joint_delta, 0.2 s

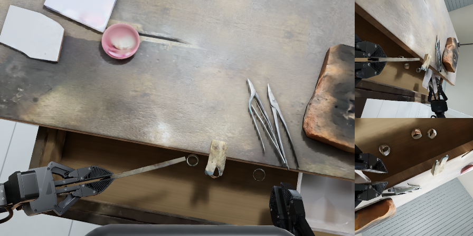R joints 61 -18 3 -112 55 -12 -27, 196 -214 -16, 95 16 -28, 32 -45 83, 20. L joints 59 49 11 -128 11 -4 -39, 182 158 25, 28 -78 -55, -94 -34 0, 6. Camera 157 8 821, 20 2 -98, 10 -100 0

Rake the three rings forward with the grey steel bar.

R504525511493464501511499 L538501559446525529490494
